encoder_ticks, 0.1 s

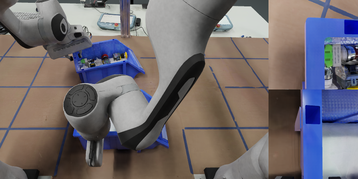R joints 36 18 35 -142 -53 151 73, 139 74 124, 24 0 -97, 97 -1 24, 31. L joints -7 27 -6 -124 -16 155 30, 566 242 119, 6 -17 -98, 31 -93 18, 31. Camera -153 -21 676, 67 -3 -74, -2 -100 2
2455,2250,2452,435,1443,3762,2879,31,1973,2353,1985,637,1867,3814,2384,31

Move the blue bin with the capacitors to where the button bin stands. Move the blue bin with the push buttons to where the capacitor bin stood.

2468,2268,2436,444,1412,3763,2903,24,1973,2366,1984,645,1865,3817,2384,24
